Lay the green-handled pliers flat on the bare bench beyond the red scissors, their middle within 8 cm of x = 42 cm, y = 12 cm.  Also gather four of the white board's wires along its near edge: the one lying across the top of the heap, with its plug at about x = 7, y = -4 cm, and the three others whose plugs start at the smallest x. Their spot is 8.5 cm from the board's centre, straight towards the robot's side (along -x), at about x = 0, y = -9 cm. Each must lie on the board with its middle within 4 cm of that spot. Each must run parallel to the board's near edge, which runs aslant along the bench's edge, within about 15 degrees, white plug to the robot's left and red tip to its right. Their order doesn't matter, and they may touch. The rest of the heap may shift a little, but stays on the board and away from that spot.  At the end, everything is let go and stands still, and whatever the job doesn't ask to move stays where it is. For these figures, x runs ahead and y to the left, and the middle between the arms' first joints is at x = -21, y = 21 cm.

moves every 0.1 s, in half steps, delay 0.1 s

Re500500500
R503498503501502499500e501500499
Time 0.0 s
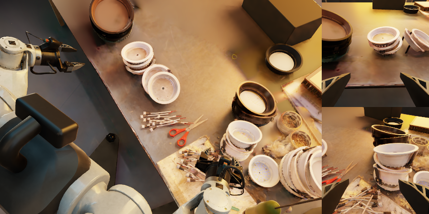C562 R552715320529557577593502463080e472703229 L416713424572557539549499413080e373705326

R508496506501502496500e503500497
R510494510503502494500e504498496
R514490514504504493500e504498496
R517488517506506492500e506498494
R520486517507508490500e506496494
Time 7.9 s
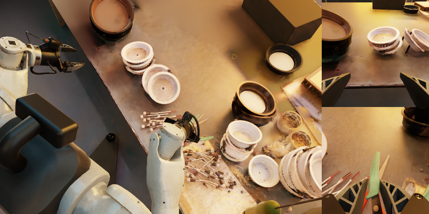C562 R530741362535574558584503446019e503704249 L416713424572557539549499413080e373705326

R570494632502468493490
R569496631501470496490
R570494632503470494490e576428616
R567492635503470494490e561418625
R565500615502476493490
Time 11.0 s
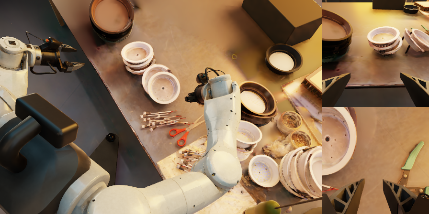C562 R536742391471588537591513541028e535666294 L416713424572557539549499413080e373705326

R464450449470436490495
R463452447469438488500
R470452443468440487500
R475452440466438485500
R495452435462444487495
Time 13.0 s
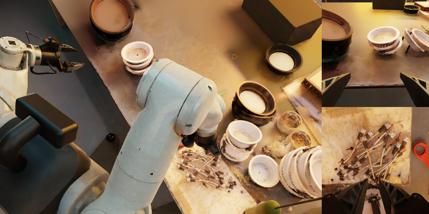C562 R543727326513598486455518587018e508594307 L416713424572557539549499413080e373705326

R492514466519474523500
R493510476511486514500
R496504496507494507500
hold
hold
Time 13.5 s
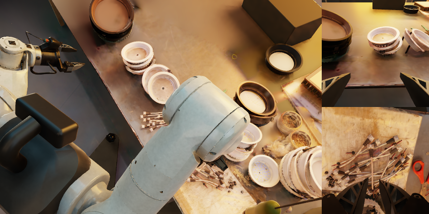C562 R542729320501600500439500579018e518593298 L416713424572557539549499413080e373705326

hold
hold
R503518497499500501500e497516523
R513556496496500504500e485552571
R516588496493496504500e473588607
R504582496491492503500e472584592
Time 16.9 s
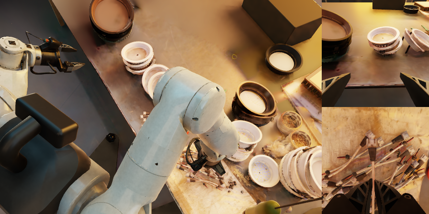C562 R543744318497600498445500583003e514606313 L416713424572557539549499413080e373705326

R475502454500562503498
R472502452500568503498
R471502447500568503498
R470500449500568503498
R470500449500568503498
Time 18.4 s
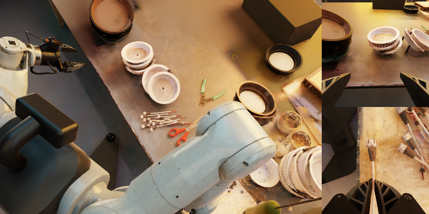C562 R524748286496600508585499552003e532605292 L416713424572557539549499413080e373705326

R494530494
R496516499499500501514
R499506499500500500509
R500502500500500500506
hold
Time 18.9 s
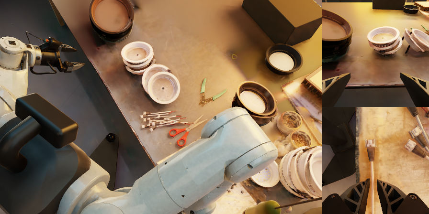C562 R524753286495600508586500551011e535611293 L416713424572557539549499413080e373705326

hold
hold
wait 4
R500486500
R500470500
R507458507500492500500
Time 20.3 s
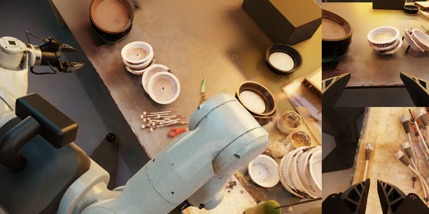C562 R528745290494600505569501572011e528602296 L416713424572557539549499413080e373705326

R547498549499430496500
R546500547497430494500
R542500543497438494500
R538500542499442496500
R527500527500460497500
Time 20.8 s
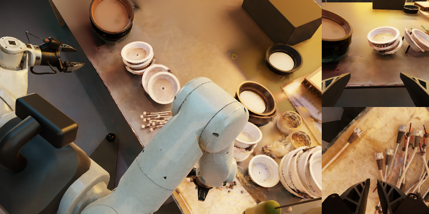C562 R538745302495600500517500598011e522603305 L416713424572557539549499413080e373705326

R518500519500476497500
R508500506500488500500
R504500501
hold
hold
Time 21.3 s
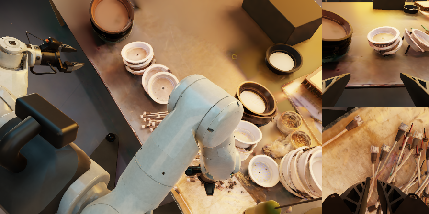C562 R541745305496600500501500600011e520605307 L416713424572557539549499413080e373705326

hold
R500516500
R499534501
R497538500
R496534499
R497518500500500500488
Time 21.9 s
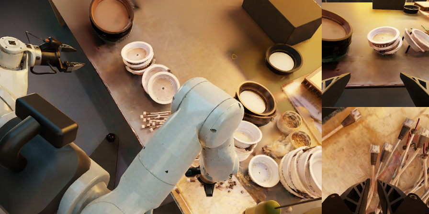C562 R542751305496600500501500600011e522609308 L416713424572557539549499413080e373705326

R496506499500500500488
R499500501
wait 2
R499486501
R499472501
R501464501
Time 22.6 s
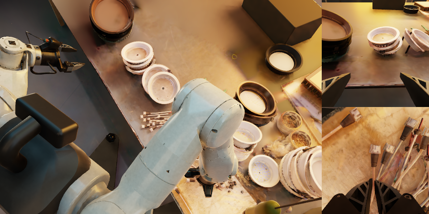C562 R541750305496600500502500600003e522610308 L416713424572557539549499413080e373705326

R504462501
R504476501
R504488501
hold
hold
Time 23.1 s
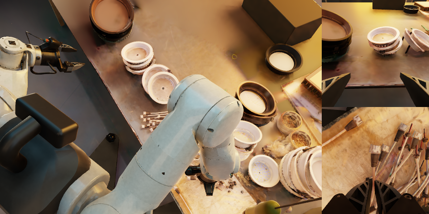C562 R541745305496600500502500600003e520605307 L416713424572557539549499413080e373705326

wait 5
R496500493500508500497
R490502487500518500497
R482502470500540503497
R472502457500558503497
R467502449500570503497
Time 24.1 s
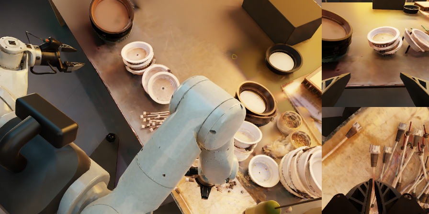C562 R539745301496600501522500598003e522604305 L416713424572557539549499413080e373705326

R461502446501574504497
R465502447503568503497
R468504453503564503497
R478518469503544503497
R485532481501526501497
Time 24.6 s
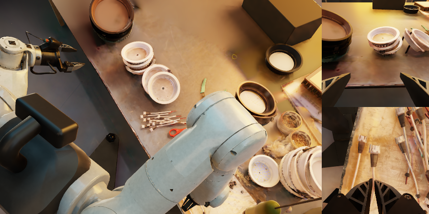C562 R531746289496600505572500569003e529603296 L416713424572557539549499413080e373705326

R492536489500512500497
R493532496
R499518499500500503514
R499508499500500503509
R501502501500500500505
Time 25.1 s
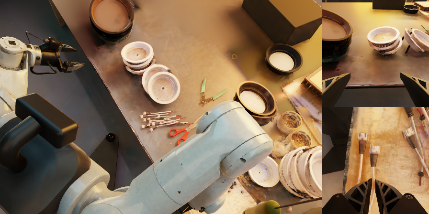C562 R529752287495600505577500564008e533609295 L416713424572557539549499413080e373705326

hold
hold
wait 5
R501484501
R503468503
R528462520500484497500
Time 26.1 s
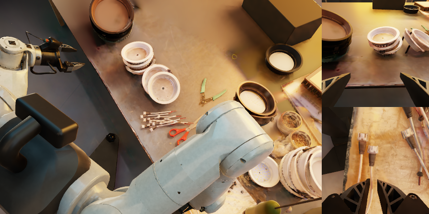C562 R529750287495600505577501564011e532608295 L416713424572557539549499413080e373705326

R549468539500470497500
R578480560499456496500
R595492572497448494500
R576498560499458493500
R546500536499474496500
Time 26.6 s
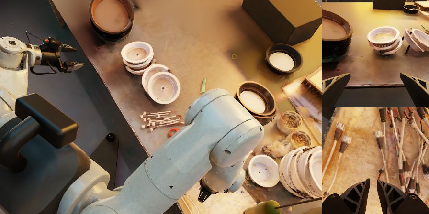C562 R545745299496600502553500585011e527604298 L416713424572557539549499413080e373705326

R518500513499488499500
R507500504
hold
hold
R500510500
R500518500
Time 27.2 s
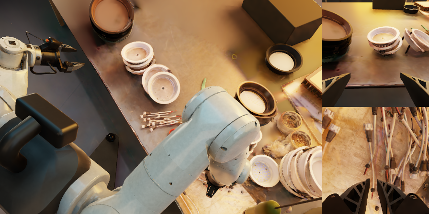C562 R549745302497600502546500589011e527606301 L416713424572557539549499413080e373705326

R501532499499502501500
R500542497
R499536496
R497522494
R500510497500502500488
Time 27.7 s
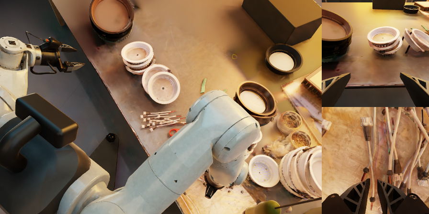C562 R549752302497600501546501589011e529611302 L416713424572557539549499413080e373705326

R500504500500500500488
hold
hold
hold
R500486500
R500472500
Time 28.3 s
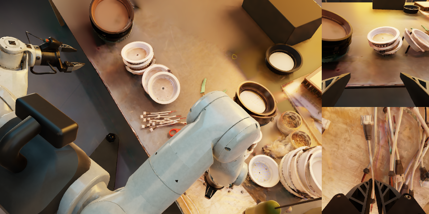C562 R549753302497600501546501589003e529612302 L416713424572557539549499413080e373705326

R503462500
R504460501
R503474500
R503488500
hold
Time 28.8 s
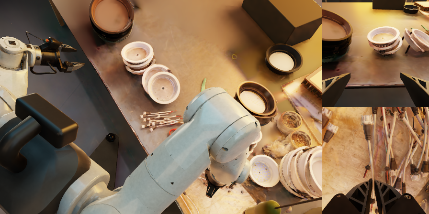C562 R549747302497600501546500589003e527606300 L416713424572557539549499413080e373705326

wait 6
R493500490501510501498
R485502481501518501498
R468502461501540501498
R451502447501556501498
R443502438503562503498
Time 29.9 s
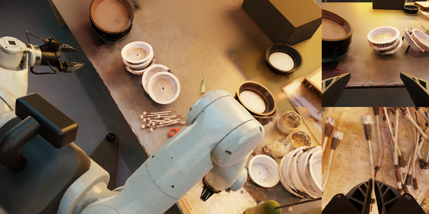C562 R544746297497600502563500577003e529605298 L416713424572557539549499413080e373705326

R444504440503560503498
R461518457503542503498
R475534477503524503498
R487536487501512501498
R493530493
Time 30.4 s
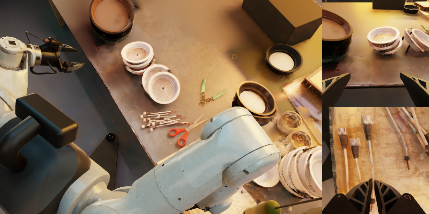C562 R535751286497600506587500549003e534607290 L416713424572557539549499413080e373705326

R499518499499500501514
R499508499500500500509
R500502500500500500506
hold
hold
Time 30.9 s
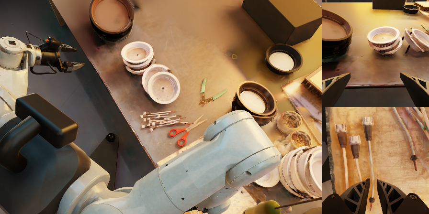C562 R535753286497600506587500549011e536610290 L416713424572557539549499413080e373705326

hold
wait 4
R499484501
R499468501
R503458517497488497500
R505456534496476496500
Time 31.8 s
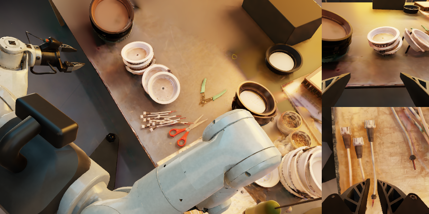C562 R534749286496600504586501551011e533606292 L416713424572557539549499413080e373705326

R505472565496456493500
R506488584494440491500
R503496589493434490500
R503498583492436489500
R501500561494454491500
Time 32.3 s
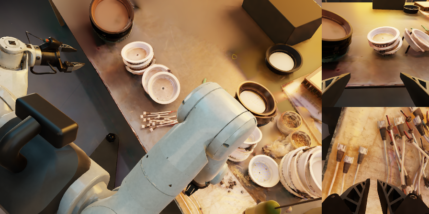C562 R535745304501600500557500582011e524602301 L416713424572557539549499413080e373705326

R502500540497470494500
R501500516497486497500
R500500506
hold
hold
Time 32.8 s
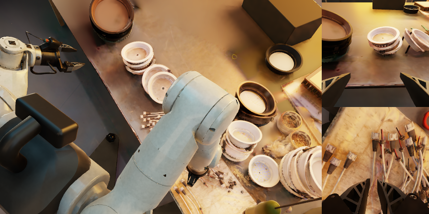C562 R535745311505600498541500591011e519603308 L416713424572557539549499413080e373705326

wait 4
R501510499500504500500
R503520497500506500500
R501534499500508500500
R501546499500508500500
R499536499
R496524496
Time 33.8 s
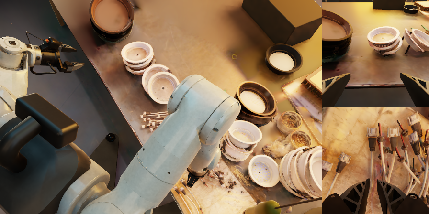C562 R536752310506600498546500589011e521609309 L416713424572557539549499413080e373705326

R499510499501500501488
R500504500501500501488
hold
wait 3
R501486501
R501472501
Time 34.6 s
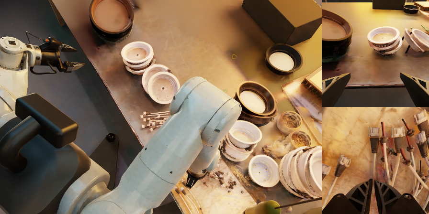C562 R535753310505600498546500589003e522610310 L416713424572557539549499413080e373705326

R503462500
R503462500
R503476500
R503490503
R500496500
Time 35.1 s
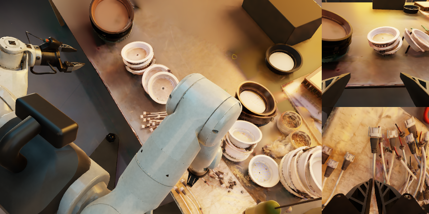C562 R535747310505600498546500589003e520605307 L416713424572557539549499413080e373705326

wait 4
R503500486500508500497
R505500473500516500497
R509500444500534500497
R514500420500548500498
R514504408499552501497
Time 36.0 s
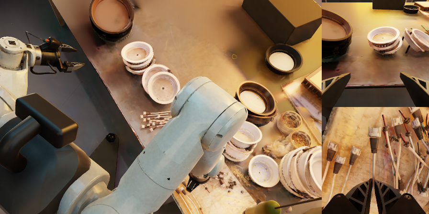C562 R537747302505600497560500580003e523604304 L416713424572557539549499413080e373705326

R511508414500550500497
R506522444500534500497
R502534470499518501497
R500534489500506500497
R497526494
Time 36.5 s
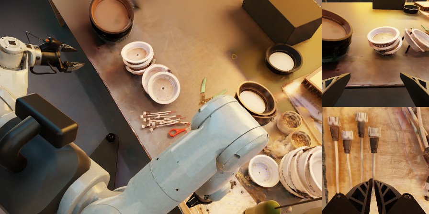C562 R539751288504600495581500559003e531608297 L416713424572557539549499413080e373705326

R497514497499500501514
R500506500499500501509
R500502503500500500505
R499502501
hold
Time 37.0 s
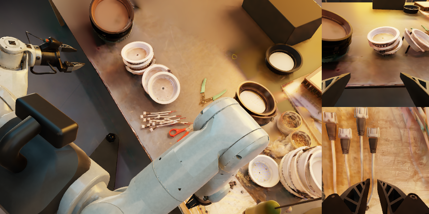C562 R539753288503600495581500559011e532610297 L416713424572557539549499413080e373705326

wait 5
R500488500
R500476500
R496446501503502500510
R490422504504502501510
R479414512507504502532
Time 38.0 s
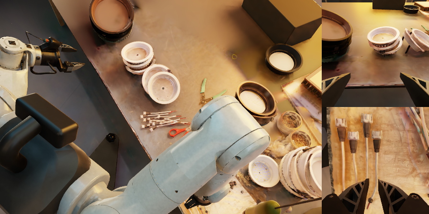C562 R537747287502600495582501558017e530604295 L416713424572557539549499413080e373705326

R471416519510506502527
R476438515507504502525
R490458513506502500512
R499478504503502500506
R501490501
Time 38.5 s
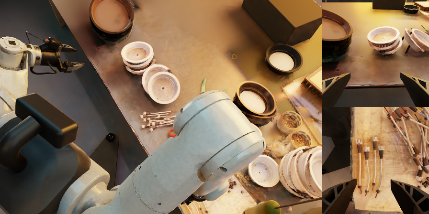C562 R531732289500600500584500555054e521590289 L416713424572557539549499413080e373705326

hold
hold
hold
hold
hold
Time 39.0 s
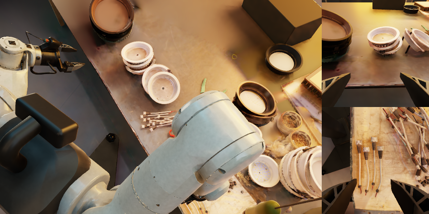C562 R531732290500600500584500555054e521589288 L416713424572557539549499413080e373705326

hold
hold
hold
hold
hold
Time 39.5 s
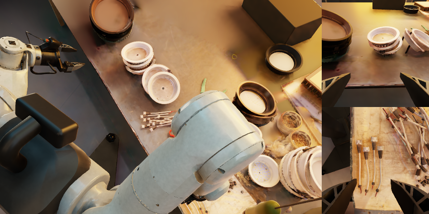C562 R531732289500600500584500555054e521589288 L416713424572557539549499413080e373705326

hold
hold
hold
hold
hold
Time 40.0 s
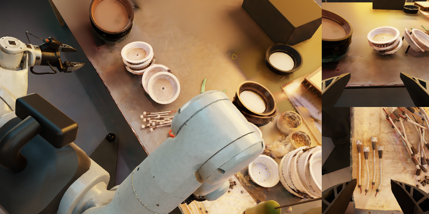C562 R531732289500600500584500555054e521589288 L416713424572557539549499413080e373705326

done
